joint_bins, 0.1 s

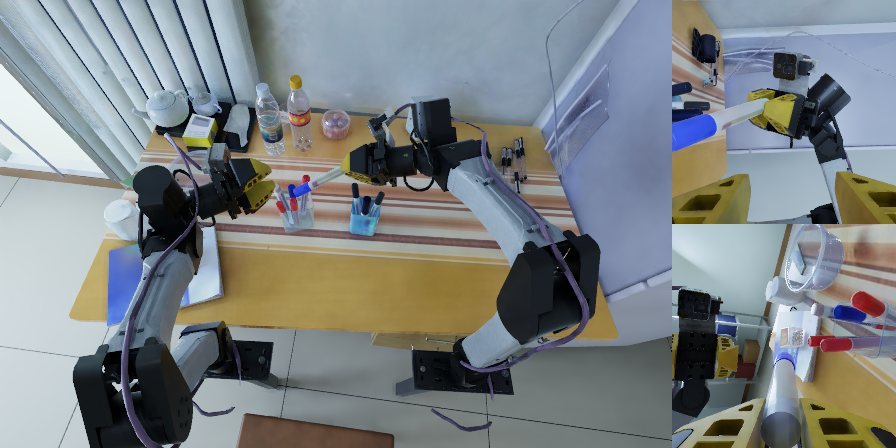R joints 20 95 79 -29 -59 32, 337 9 257, 6 93 -37, 27 -37 -89, 16. L joints 12 60 33 29 73 -91, 282 158 289, 48 -88 1, 0 0 100, 43. Camera -91 18 826, 47 1 -88, 5 -100 1

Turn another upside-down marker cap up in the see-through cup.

126 125 115 158 125 156 29 128 128 129 126 128 129 118
